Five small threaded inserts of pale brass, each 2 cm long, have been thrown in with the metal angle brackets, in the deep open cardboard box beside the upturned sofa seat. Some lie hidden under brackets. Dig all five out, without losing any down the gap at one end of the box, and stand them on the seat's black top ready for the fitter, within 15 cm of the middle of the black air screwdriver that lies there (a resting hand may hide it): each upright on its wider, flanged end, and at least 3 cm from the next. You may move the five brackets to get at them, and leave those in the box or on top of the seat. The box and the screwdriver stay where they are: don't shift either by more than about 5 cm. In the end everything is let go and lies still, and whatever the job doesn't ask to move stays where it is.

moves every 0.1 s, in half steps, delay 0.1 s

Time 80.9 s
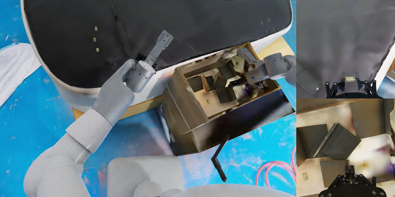C567 R637691344496599514597501524003e655580270 L527669360522569569586520453020e466620251

R502518496 L449496487495532514490
R502510498500500498518 L449498485495532514490
R502506496500500498518 L451498487495532514490
R500504496500500500514 L447502487493530514490
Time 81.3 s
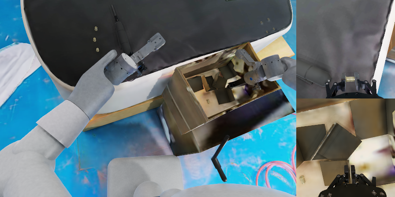C567 R638693344497599514597500524011e654581271 L518669357532574560570524433020e454609253

R500502496 L447502487493530514490
R500486496 L447502487495532514490
R500472498 L447504489495532514490
R498466502500496500500 L445506489493530514490
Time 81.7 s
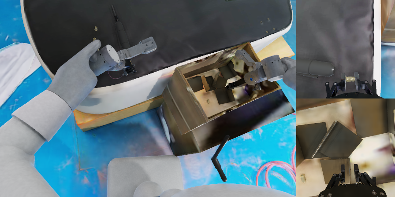C567 R637692343497599513597500524019e655580270 L509670353538580548549527417020e447600254

R498468502502494500500 L447506489493530514490
R492476498502486500500 L447506489495530514490
R490482497502478502500 L449506487493530514490
R484488495500474502505 L449508487493530514490
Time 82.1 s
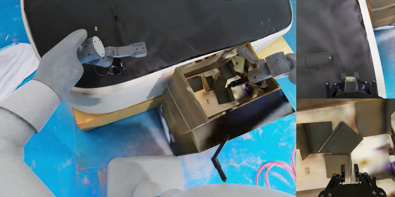C567 R636686342495599514595500532019e657577269 L500671350539585534525526407020e445593257

R486490497502474502505 L451508491495530514490
R484492497502474502500 L457514490495528512490
R484492493502474502500 L462516494495524510490
R484494493502474504500 L474528500494514508490
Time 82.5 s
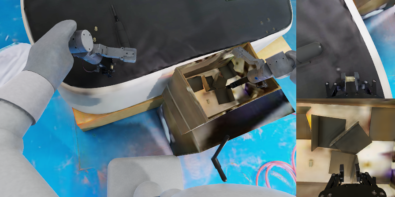C567 R632685341491599513587502549023e657574269 L490673347538590523502523403020e447590260

R484496493502474504500 L486536507496506504490
R488496493502474502500 L496530504
R485498491502474502500 L496520500
R485498491502474504500 L498510498500500500514
